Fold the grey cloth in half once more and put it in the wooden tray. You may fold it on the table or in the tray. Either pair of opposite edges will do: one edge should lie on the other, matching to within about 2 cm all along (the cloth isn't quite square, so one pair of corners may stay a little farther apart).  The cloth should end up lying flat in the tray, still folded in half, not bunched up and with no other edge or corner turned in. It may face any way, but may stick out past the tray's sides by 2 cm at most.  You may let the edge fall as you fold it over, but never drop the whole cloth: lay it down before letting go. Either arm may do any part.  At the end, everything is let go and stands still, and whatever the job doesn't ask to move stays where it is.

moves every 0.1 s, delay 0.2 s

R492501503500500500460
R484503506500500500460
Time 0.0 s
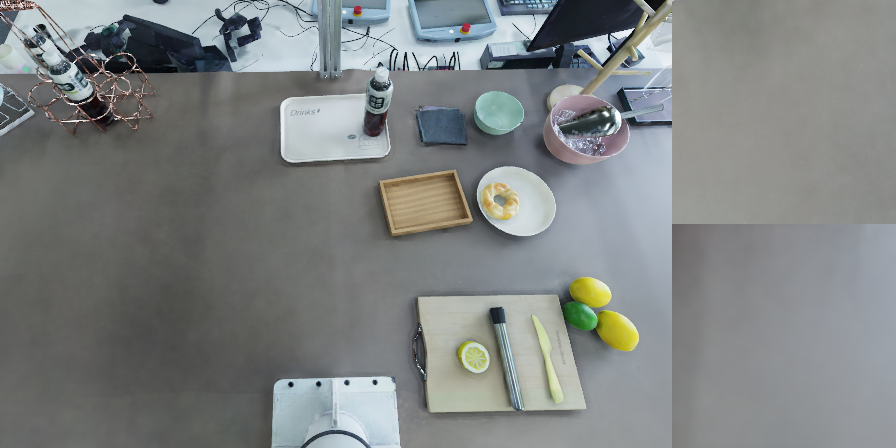C569 R712652335508600495599493515088 L286649318489599499599511502088

R462506515500500501460
R442509524
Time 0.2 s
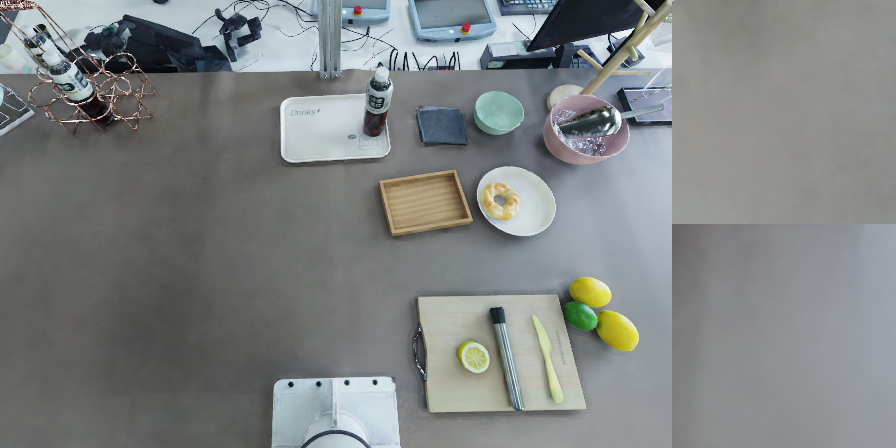C569 R711652335508599494599493514088 L286649318489599499599511502088

R423511531501500501464
R411513535502500502479
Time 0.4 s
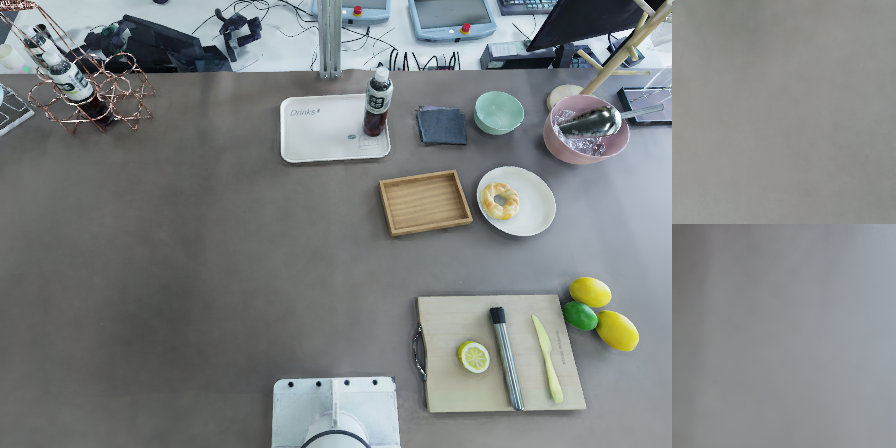C569 R704653338508600494599493514054 L286649318489599499599511502088

R404515538502500502492
R400515539502500502492
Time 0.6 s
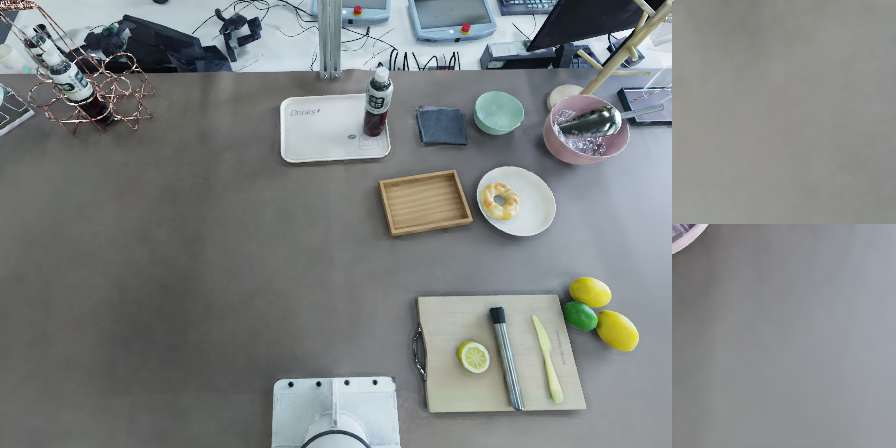C569 R697655341508600495599493514048 L286649318489599499599511502088

R398516539
R397516539
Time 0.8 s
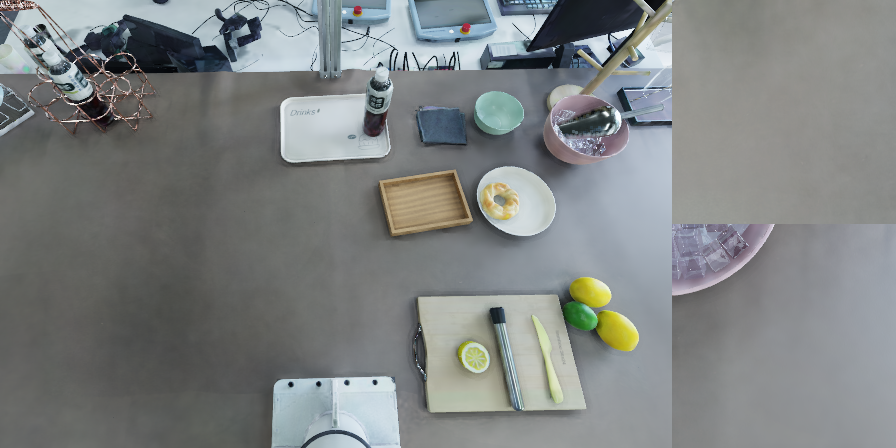C569 R682657346507600496599494514039 L286649318489599499599511502088

R397516539501500502500
R397516539
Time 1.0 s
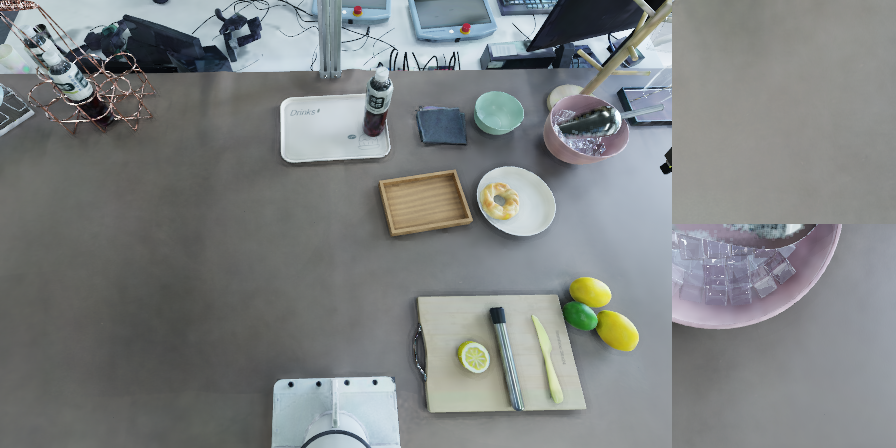C569 R670659351506600496599494514040 L286649318489599499599511502088

R398516539501500502500
R397516539
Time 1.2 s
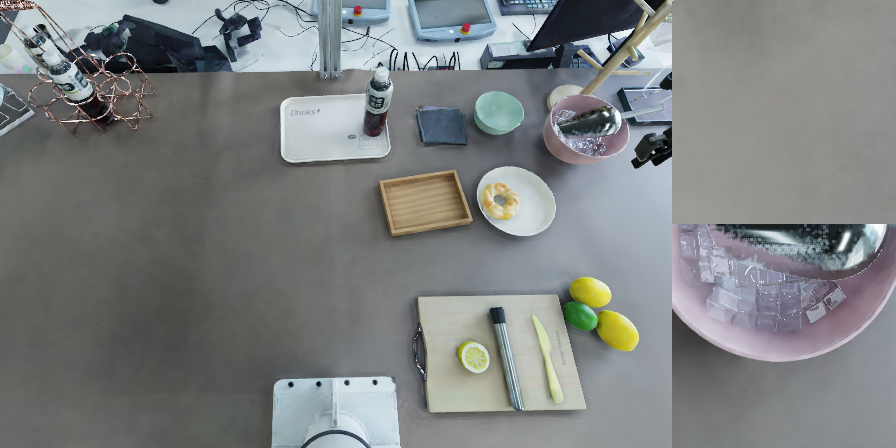C569 R661660354506600496599495514040 L286649318489599499599511502088

R397516539502500502500
R397516539
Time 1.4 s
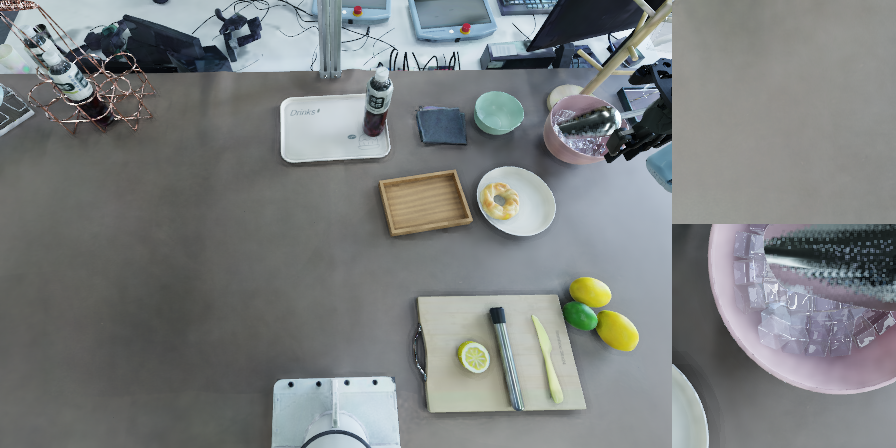C569 R648662358505600497599496514040 L286649318489599499599511502088

R397517539
R398517539501500502500
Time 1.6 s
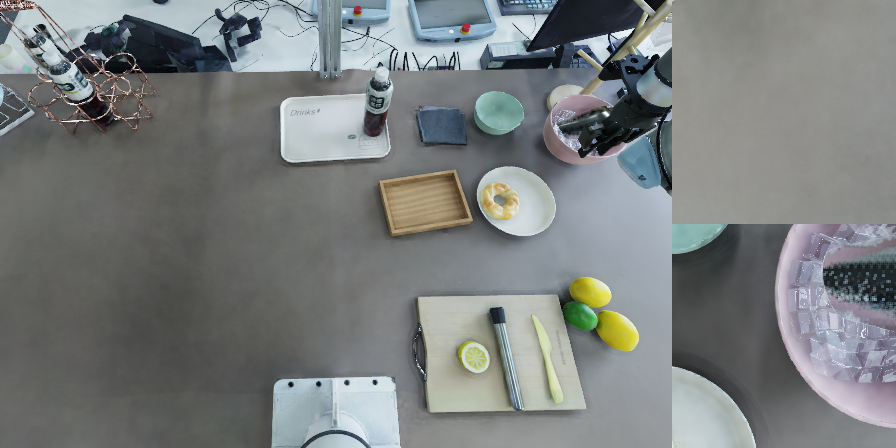C569 R636664363504600497599496514040 L286649318489599499599511502088

R398517539
R398516539501500502500
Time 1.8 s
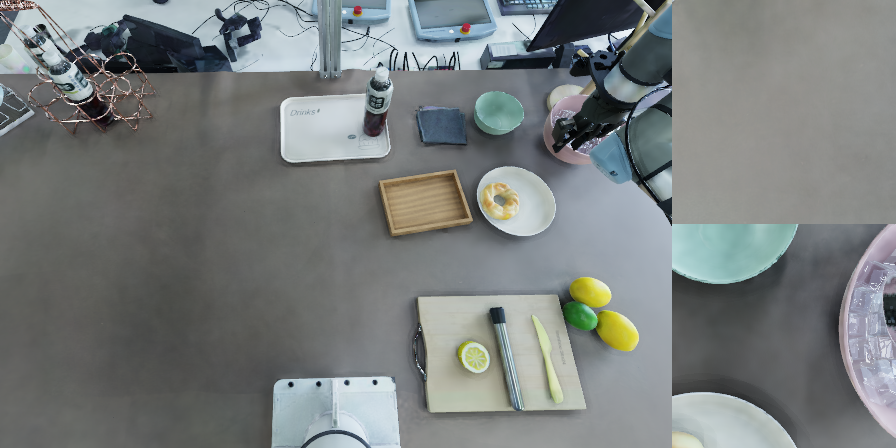C569 R624666367504600498599497514040 L286649318489599499599511502088

R397516539
R397516539502500502500
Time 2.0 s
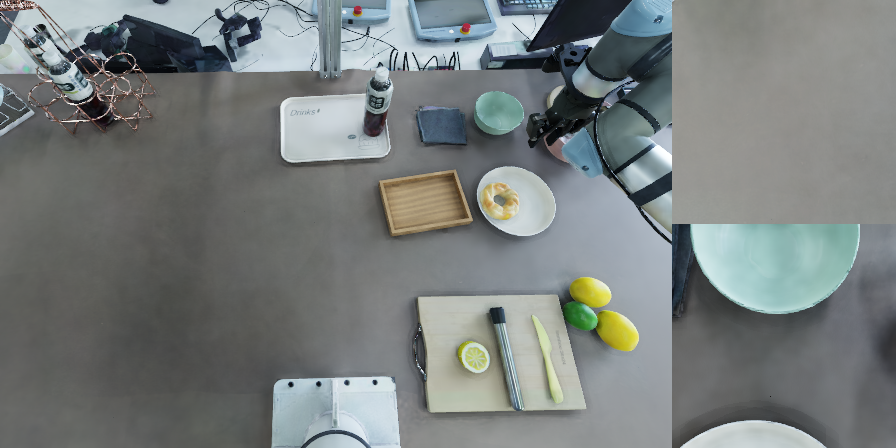C569 R608669373503600498599498514040 L286649318489599499599511502088

R403515537
R409514534
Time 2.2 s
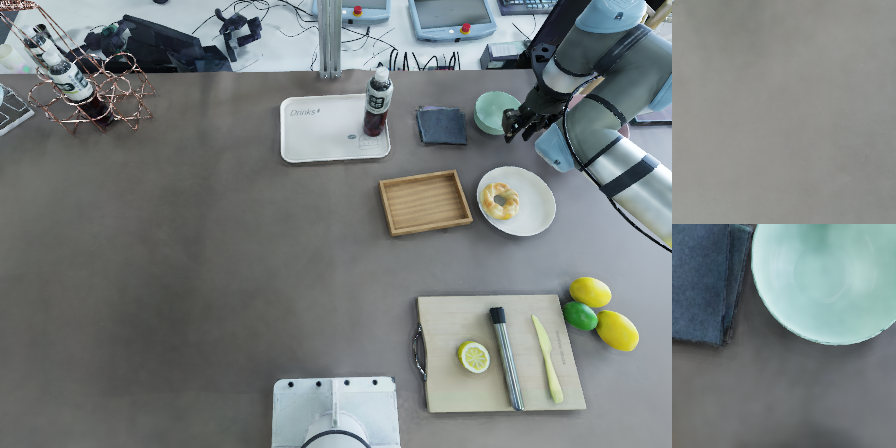C569 R599670376502600498599498514040 L286649318489599499599511502088

R427511527
R443509521501500501500
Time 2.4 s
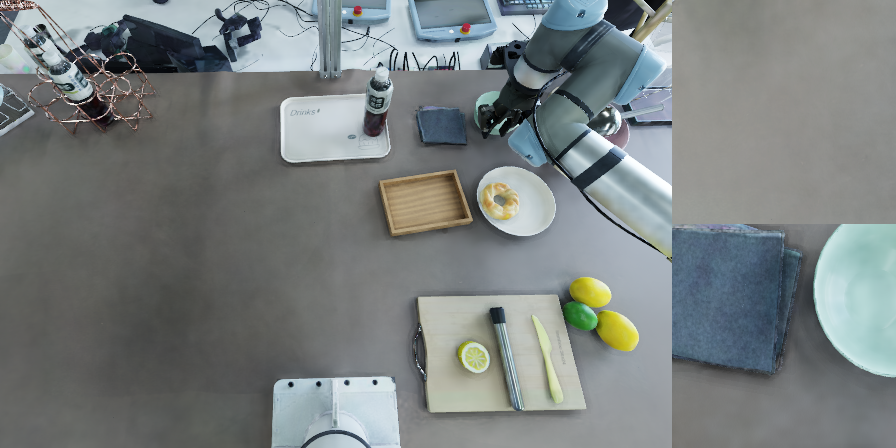C569 R587672380501600499599499514040 L286649318489599499599511502088

R463505514
R478503508
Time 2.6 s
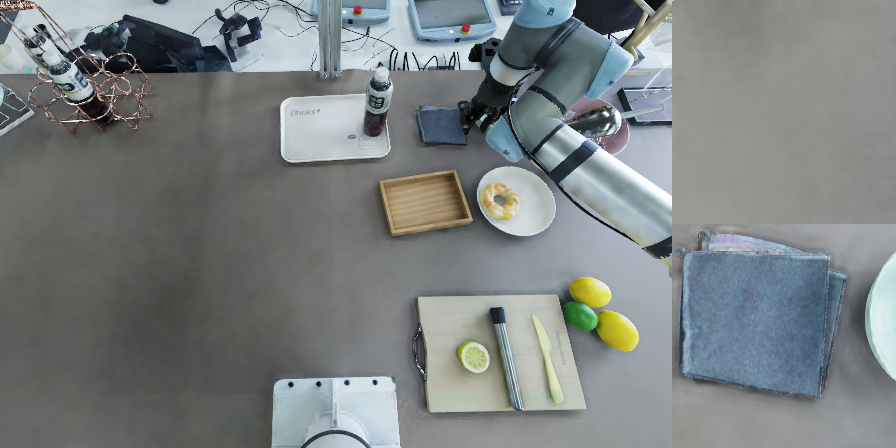C569 R579674383501600499599499514040 L286649318489599499599511502088

R488502505
R494501502
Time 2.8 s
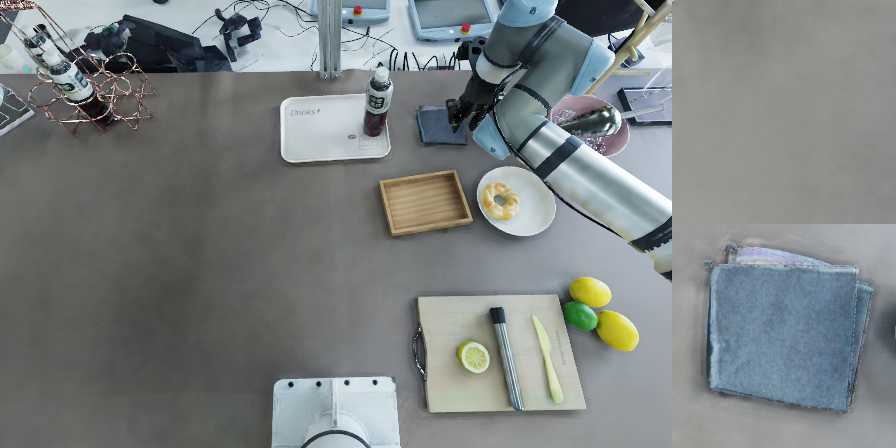C569 R575674385501600500599499514040 L286649318489599499599511502088

R496500501
R498500501
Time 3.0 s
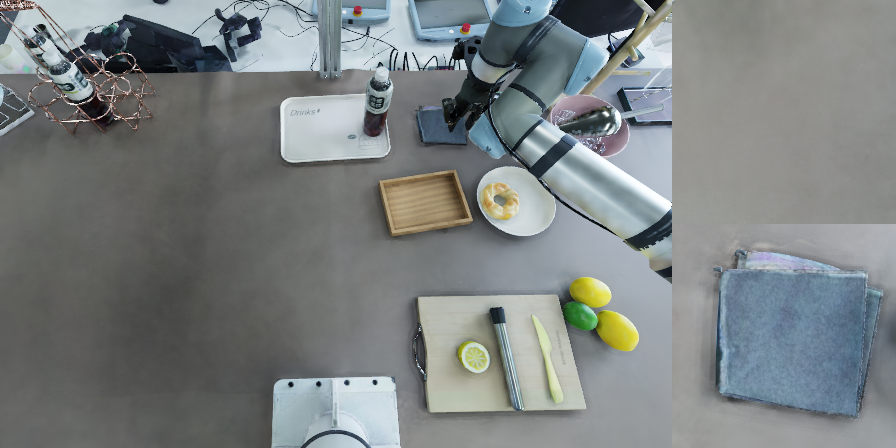C569 R574674385501600500599499514040 L286649318489599499599511502088

hold
hold
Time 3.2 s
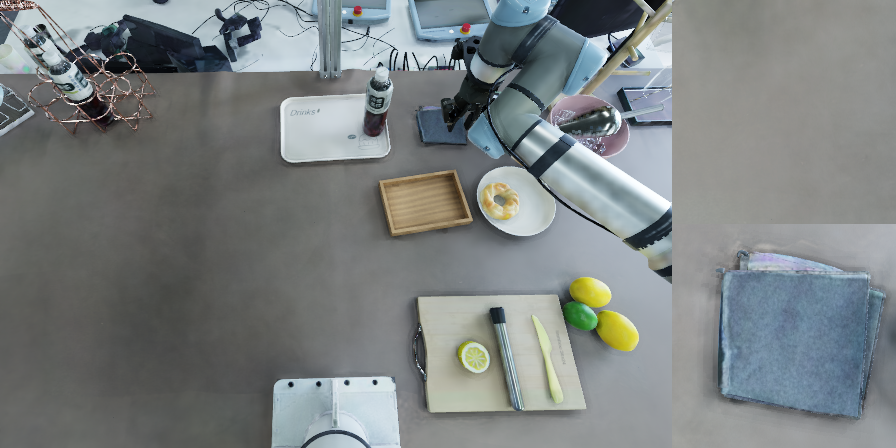C569 R573674385501600500599500514040 L286649318489599499599511502088

hold
hold
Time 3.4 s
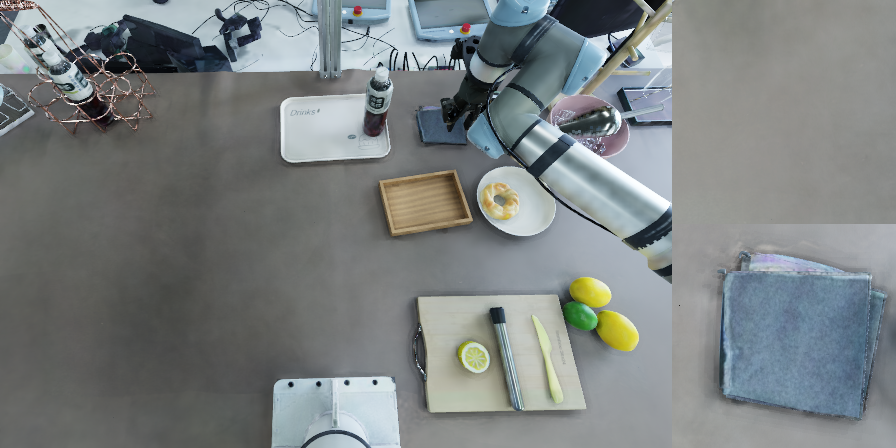C569 R573674385500600500599500514040 L286649318489599499599511502088

hold
R496503503
R492505506500501500500
R482513515500503500500
R473519523500504501500
R464525530500505501500
